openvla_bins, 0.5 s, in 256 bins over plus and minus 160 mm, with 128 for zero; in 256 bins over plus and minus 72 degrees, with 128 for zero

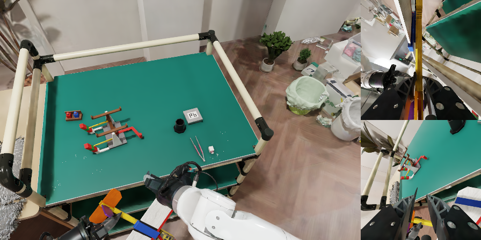R -93 172 696, -64 -13 76, 65 44 62, 28. L -198 285 710, 78 -46 43, -56 -19 81, 15. Camera 767, 1 -58 -82

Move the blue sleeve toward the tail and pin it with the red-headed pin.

159 94 140 156 150 114 55 82 75 94 126 134 128 0
